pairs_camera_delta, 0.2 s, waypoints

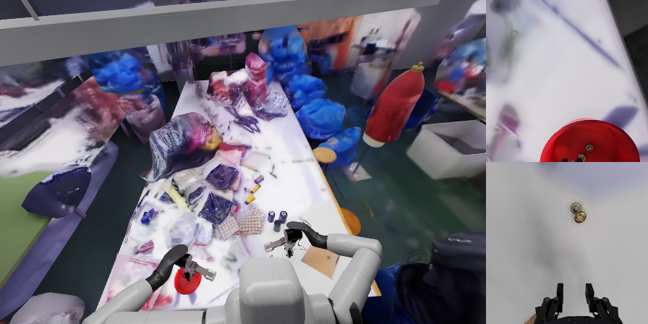R 265 543 1124, 4 70 72, -18 -70 69, 29. L -276 616 1029, 3 70 72, -32 69 -65, 12. Camera 1247, -3 -70 -72

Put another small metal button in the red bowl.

R: position x=-18 y=+3 z=+1 rotation rx=-0.1 ry=-2.4 rz=-2.5 grip=+1 | L: position x=-19 y=+21 z=+12 rotation rx=-0.6 ry=-1.5 rz=-1.2 grip=-12
